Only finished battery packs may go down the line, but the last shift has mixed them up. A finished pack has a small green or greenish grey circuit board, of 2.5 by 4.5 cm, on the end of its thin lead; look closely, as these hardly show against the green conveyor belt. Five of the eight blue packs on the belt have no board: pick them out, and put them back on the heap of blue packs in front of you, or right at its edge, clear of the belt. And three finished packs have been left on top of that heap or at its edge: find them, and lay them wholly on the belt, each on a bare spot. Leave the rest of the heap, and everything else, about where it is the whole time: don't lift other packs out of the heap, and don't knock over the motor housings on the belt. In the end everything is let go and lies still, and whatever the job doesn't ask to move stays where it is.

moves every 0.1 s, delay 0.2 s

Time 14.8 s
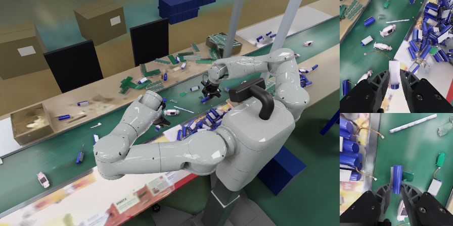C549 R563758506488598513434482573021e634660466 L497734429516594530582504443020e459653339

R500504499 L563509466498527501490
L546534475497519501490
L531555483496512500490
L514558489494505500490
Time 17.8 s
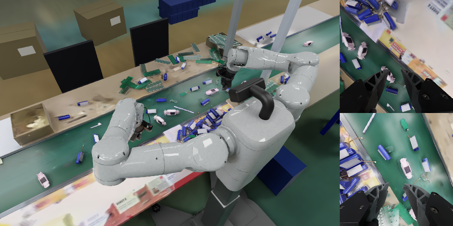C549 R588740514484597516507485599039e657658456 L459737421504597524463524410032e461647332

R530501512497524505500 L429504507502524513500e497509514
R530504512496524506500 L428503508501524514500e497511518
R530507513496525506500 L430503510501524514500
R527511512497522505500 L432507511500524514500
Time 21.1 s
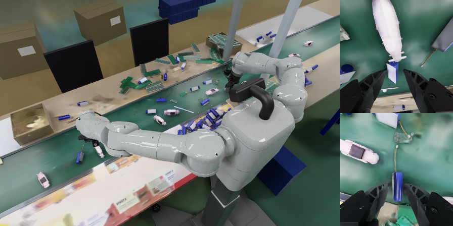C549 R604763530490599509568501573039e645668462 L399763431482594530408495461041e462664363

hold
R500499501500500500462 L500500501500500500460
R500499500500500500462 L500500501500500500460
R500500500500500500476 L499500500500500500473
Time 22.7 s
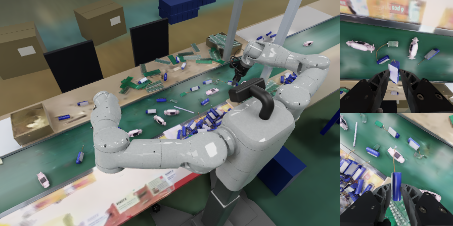C549 R600735512473596507531501595021e665657449 L429734428477595519430497428022e460647343

R484497441502475501490 L574498506498479500490e501501527
R484497441502475501490 L570497507499478501490e503503534
R483497441502475501490 L573499508499478500490
R484498442501477500490 L572499506499479502490
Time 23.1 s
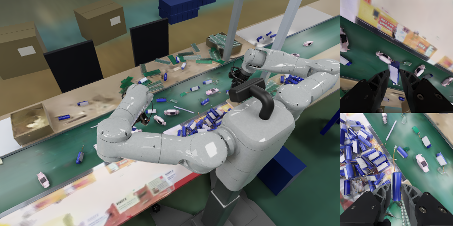C549 R594734488470595500494498600021e672657441 L460733430472596506461495408022e461645354

R484499442500477500490 L570499506499478503490
R485508445500479500490 L570506506499479503490
R486517448500481500490 L567512507500479504490e531498560
R489528458499486499490 L546536504500486503490e527512548
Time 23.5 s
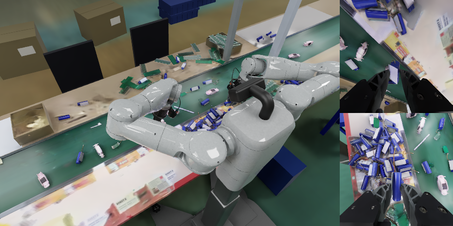C549 R587734466471595492463496593021e674658439 L489734432468595495495493400022e467646373

R491534466498490498490 L523555503500492503490
R496535480498495497490 L508557496498495501490
R499534490498498497490 L502548497
R501527497 L498534498
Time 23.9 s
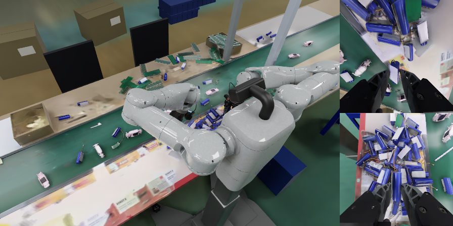C549 R583746453475596487450498586021e671658443 L502751433467594490511493401022e475652389

R501520497 L498525497e504510505
R500510498 L499513499e503502504
R500503499 L497504500
L498500501
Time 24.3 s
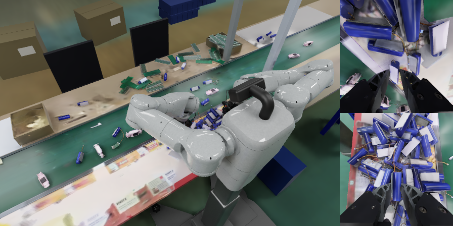C549 R583754452476596486449500586021e668660446 L502761433467594489511493401022e476659391

hold
hold
R500500500500500500514 L499500500500501500514
R500500500500500500513 L499500501500501500513
R500496500500501502510 L503485502502500498510
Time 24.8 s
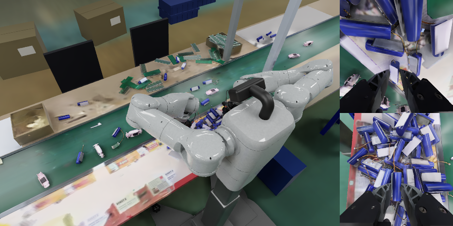C549 R583754452476596486449500586022e669660446 L502761433467594489511493401023e476658391

R501492501501501505500 L507470502503500496500
R502485502502501508500 L507449503504498495500
R502481503503502510500 L505436503505497496500
R495474499502505505500 L477449495508489496500
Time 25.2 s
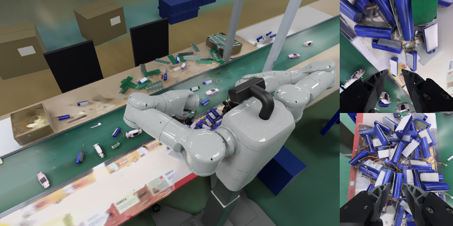C549 R583751452470595487450496586032e671659443 L504751432471595491512494401033e473653385

R488469495501508499500 L451469485510482496500e470481440
R477472490501508495500 L436489477510477497500e471495432
R472478488501508492500 L433497476509477498500
R466486484500509490500 L433503474508477497500
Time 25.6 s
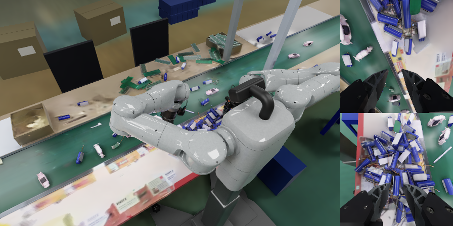C549 R580741450469595492461495592032e671657442 L487736428477597499534507406033e465646367

R462493483500510488500 L433503476508477498500
R464498485502509486500 L433503476507477498500
R466499489505513483500e400444541 L432504475507477498500
R468500490506514483500e398450529 L432504475506476499500
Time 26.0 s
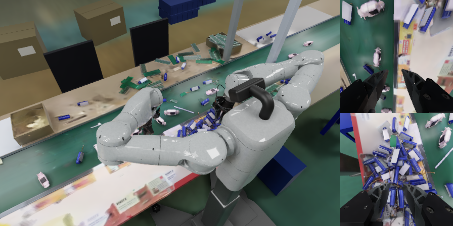C549 R566738442478597491472503596032e652651457 L460737419480598503562515423033e460650344

R468501488506514483500e397452517 L432503475506476499500
R472501489506512486500e408456506 L432503476506477499500e503515478
R475501491506510489500e423462496 L431503476506476500500e502515485
R486500498505504495500e456475493 L432504476506476499500
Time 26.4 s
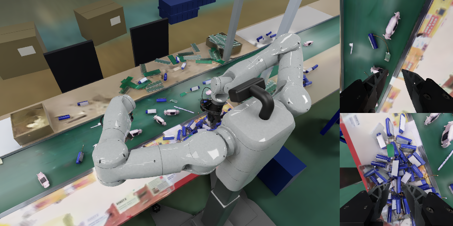C549 R555738437493600495489504599032e627638465 L432738409480598505584520449033e460654332

R496500503 L431503475506477500500
R501500502 L431506475506477500500
Re493488494 L433510477506477499500
Re491485493 L453519484504485499500
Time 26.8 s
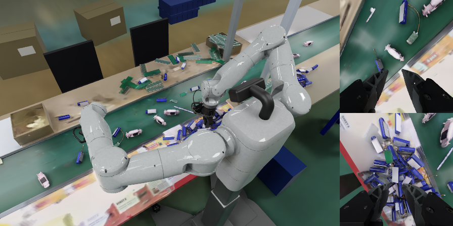C549 R552738436497600500492500600032e612629464 L404740399479598507596522481033e460658331

R501500503 L471526490502492499500
L489518496501497499500
L496506498
hold
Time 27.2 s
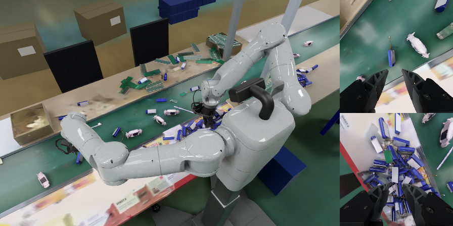C549 R552738436497600500492500600032e611627462 L391748395479598508598521497033e459661337

hold
hold
hold
hold
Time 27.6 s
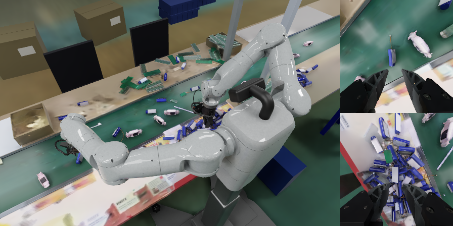C549 R552738437497600500492500600032e610627462 L391747395479597508598521497033e459661337

hold
R496513499500500500506
R491526498500500500506
R496529498
R499525498
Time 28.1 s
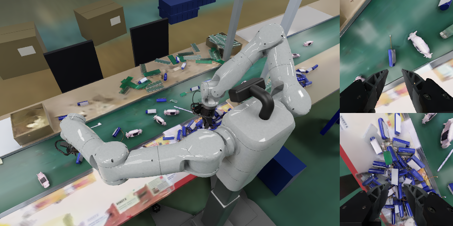C549 R549742436496600500492500600038e607629463 L391748395479597508598521497033e459661337

R501520499e486507500
R501518500e487505499
R501510501
R501504500
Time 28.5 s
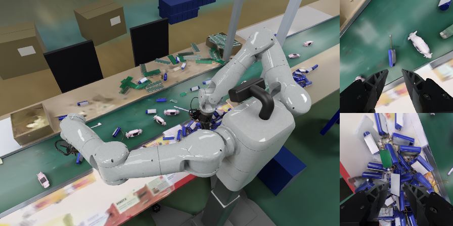C549 R549751436497600500492500600038e602633464 L391748395479597508598521497033e459661337

hold
hold
R500500499500500500462 L497505504505500500508
R500500499500500500462 L493510509511500500508
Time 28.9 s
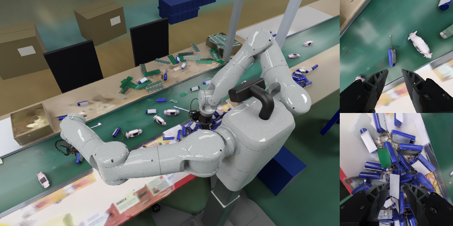C549 R549752436497600500492500600038e601633464 L391748395479597508598521497033e459662337

R500500500500500500477 L491517507511499500505
R500500500500500500480 L491522507509499499500
R500492500500500500480 L493524508506500499500
R501483500500500500480 L493524508505500500500
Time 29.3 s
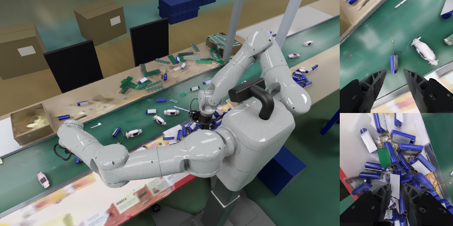C549 R549752436497600500492500600021e601632463 L388753400480595524598521500041e460665338

R500472501e508476492 L495520506
R499467501e510472490 L496517502
R499471503 L498509502
R498476502 L500503500
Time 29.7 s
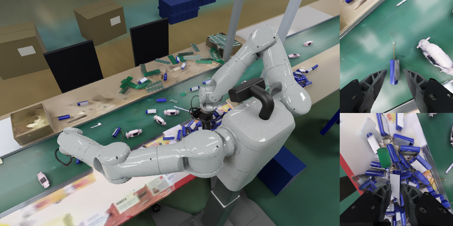C549 R550743436498600499492501600021e604627462 L385761402480594528598521501041e460669343

R499487501
R499495500
Re498496497
hold
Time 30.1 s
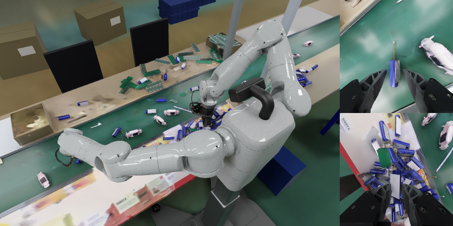C549 R550737436497600500492500600021e606622459 L385762402479594528598521501041e460671344

hold
hold
hold
R499499510500498500490 L500501501500500500460
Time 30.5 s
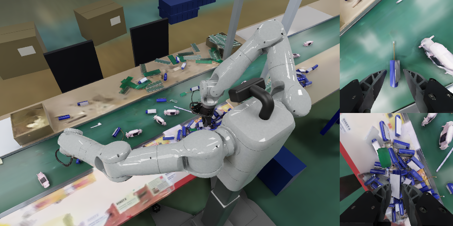C549 R550737436497600500492500600021e606622459 L385762402480594528598521501041e460671344

R498500520500495500490 L500501501500500500460
R496500531500494501490 L500502501500500500473
R497501534499494500490e505499500 L500502500500500500478
R496501540499493500490e501496498 L502486497500500500478
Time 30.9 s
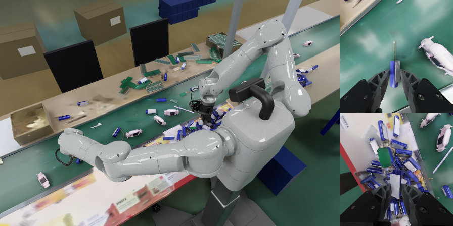C549 R549737443497600500484500599021e608622460 L385762403480594528598521501022e460670343

R496500548501491500490 L505470493499500500478
R496500549500491501490 L510449492500501500490
R496501549500491501490 L516438493500503500490
R496501550500491501490e490499499 L535446498498509500490
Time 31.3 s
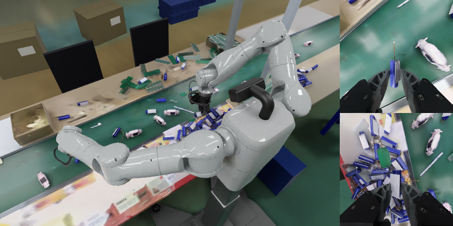C549 R547737460497600498470501595021e609623460 L387752399480594526598520501022e460665336

R496501549500490500490e488502500 L553460504496515500490
R497500550501490500490 L567480510495519499490
R496501549501490500490 L570492512495520499490
R497502549501490500490 L574499512494521498490
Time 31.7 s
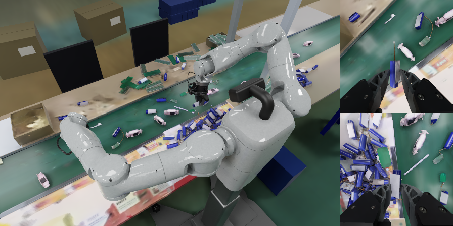C549 R545737479495600497456501590021e606625461 L406735399485596524597520483022e462659322

R496502549500490500490 L573499511495522498490
R497506548500490500490e488527508 L572499511495522498490e502505495
R497511547501490501490e487533509 L571500510495521497490e500506500
R496519538499492501490 L573500511496521496490
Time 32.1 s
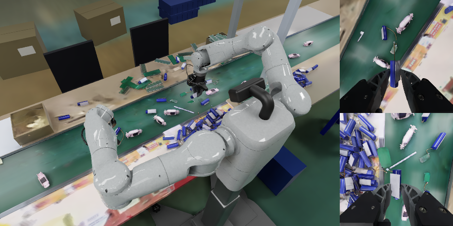C549 R544738499496600496442501581021e600632462 L435734403493598519587515453022e464658318

R497524535500493500490 L573500510496522497490
R497533523500495500490 L572499510497522497490
R499540514 L572499510497522496490
R500535505 L571499510497522496490
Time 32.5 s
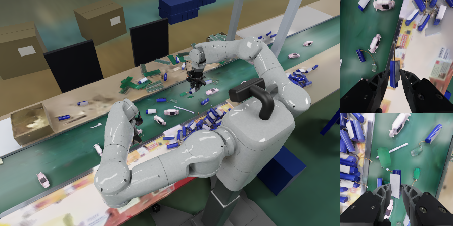C549 R542746512494600496434500575021e594645464 L464734407503599514570508429022e463660321

R501526501500499499490 L572499510498522496490
R500518500 L571499509499521496490e494511534
R499516500e500516500 L572500509499521496490e495513539
R499514500e501514500 L572500510499521495490
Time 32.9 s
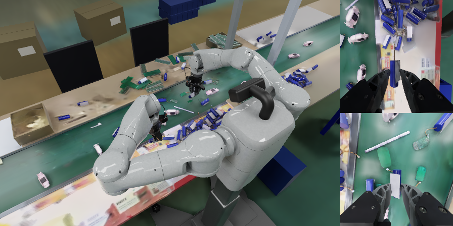C549 R542758514495600495433500574021e590655464 L493733411512599508545502411022e460661333

R499513498 L572499509499522494490
R501507500 L571500509500522494490
R500502500 L571501509501521494490
L562520508501518495490
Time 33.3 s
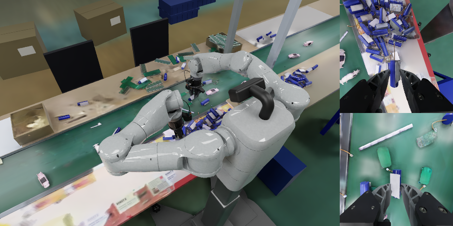C549 R542762513495600495433501574021e590660464 L522733416521598502516499401022e461667351

L552539507501515495490
R499499501 L530547500499508497490
R499499501 L512546497499503499490
L503536497
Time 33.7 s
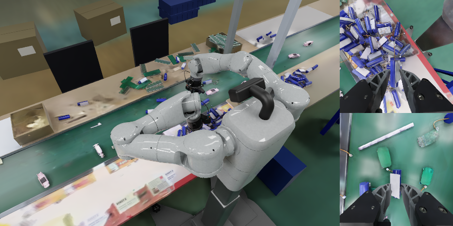C549 R542762513495600495433501574021e590660464 L543744419527596500495501400022e465674367

L502526497
L501513499
L501505499
hold
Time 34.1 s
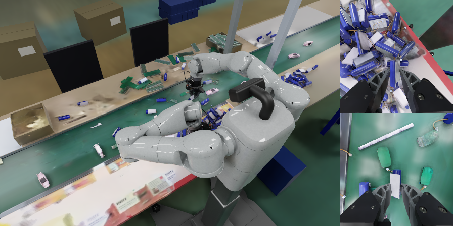C549 R542762514495600495433500574021e590660464 L543755418527596499495500400022e467680367

hold
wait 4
R500500500500500500520 L500500500500500500514
R500500500500500500520 L500500500500500500513
R500487501500500500516 L499495500500500500511
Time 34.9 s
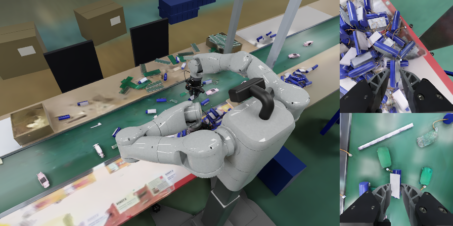C549 R542762514495600495433500574023e590659464 L544755418527596499495500400023e467680368

R501474501 L497491500
R500455501 L495482500
R498444499500502501500 L493477500
R479449489501507506500e518466502 L484470497500499501500
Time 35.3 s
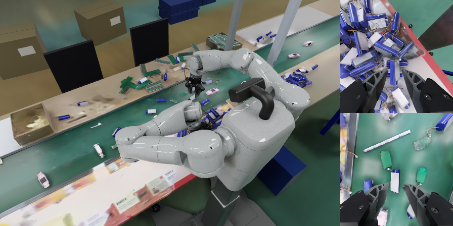C549 R542753513496600495433501574040e592653465 L543752418528596498494500400034e466678366

R462462478502512509500e516476501 L475466492500499502500
R449482466501513511500 L468468490502500503500
R446496463500514511500 L466473488502500503500
R448504461499514510500 L462479484501499504500
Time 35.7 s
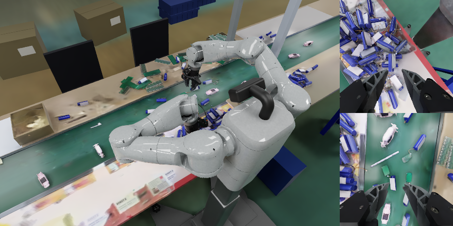C549 R528737507484599500446491584040e596644465 L534741414525597498495499400034e462671359

R447505460499514511500 L460483482501500505500
R446506460498514511500e494527502 L460486481501500505500
R446507460497513511500e491534501 L460487481500499504500
R448516462496512511500 L464489483500499504500e501484464
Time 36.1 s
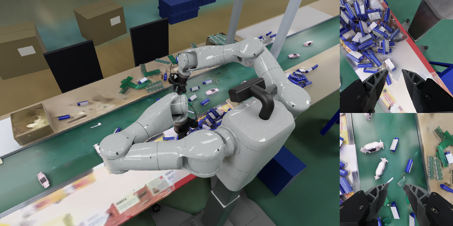C549 R506738494470595507468483593040e593648465 L518734407520598499495500400034e460664345

R452525465496510510500 L468490485501500504500e503486468
R468530478497506505500 L474492486
R483530489497503501500 L478493489500499502500
R494518498 L488496494
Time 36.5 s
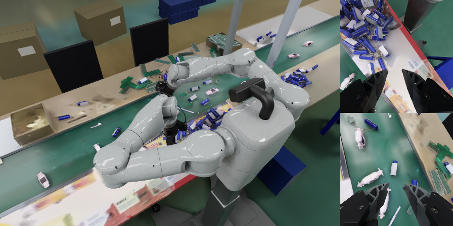C549 R487745481458590508484484597040e588659463 L505730401515599499494500400034e460659332

R500508499 L496498498
R501502500
hold
hold
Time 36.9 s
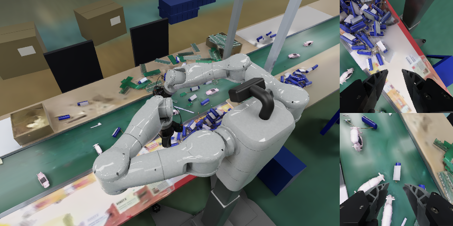C549 R486750481458590508485485598040e583665460 L502729399514599499495500400034e461659328

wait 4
R486506498500501503500
R472512497500503506500
R468522495499503505500
R470529497499502503500
R480527499
R489522499
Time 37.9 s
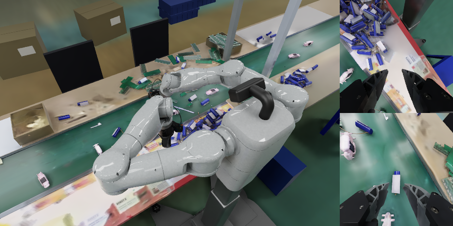C549 R474757481452587509490484598040e576670455 L502729399514599499495500400034e461659328

R496511501
R499504500
hold
hold
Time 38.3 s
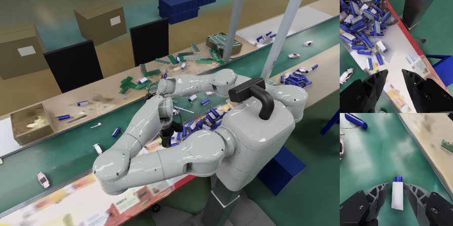C549 R471762481452587510490484598040e569675449 L502729399514599499495500400034e461659328

hold
hold
R499500499499500500461
R499501499500500500461
R499501500500500500476
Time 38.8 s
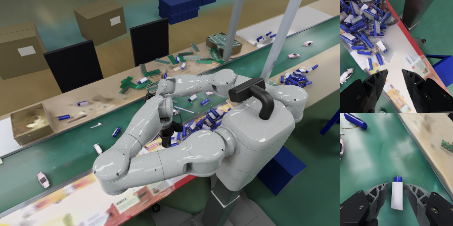C549 R471762481452587509490484598025e569675448 L502729399514599499495500400034e461659328

R500501500500500500481
R505487499500500500481
R511473497500500500481
R517451499
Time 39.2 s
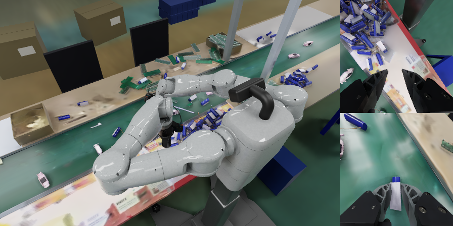C549 R472762480453588509490484598021e572673451 L502729399514599499495500400034e461659328

R521439499
R534442496499498501490
R546451493498496500490
R559471491498494499490
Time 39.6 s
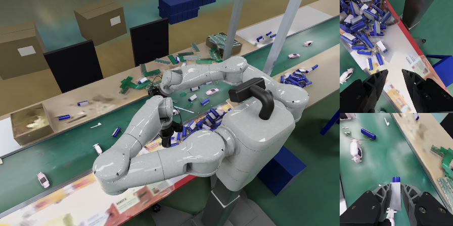C549 R481742478453588508489485598021e587663462 L502729399514599499495500400034e461659328

R563484489498493500490e565488515
R568494487497493499490e566492509
R567496487496493499490
R567496487496493499490
